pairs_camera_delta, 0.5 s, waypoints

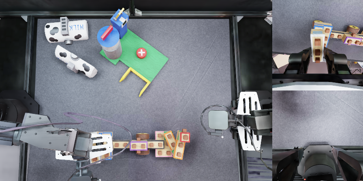R 299 90 644, 0 11 99, 1 -99 11, 53. L -134 182 655, 2 34 94, 99 -14 2, 31. Camera 844, 0 -12 -99

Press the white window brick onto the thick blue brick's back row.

R: position x=+0 y=+0 z=+0 rotation rx=+0.0 ry=-0.1 rz=+0.0 grip=+1 | L: position x=+29 y=+10 z=+21 rotation rx=-1.6 ry=+1.8 rz=+7.9 grip=-31
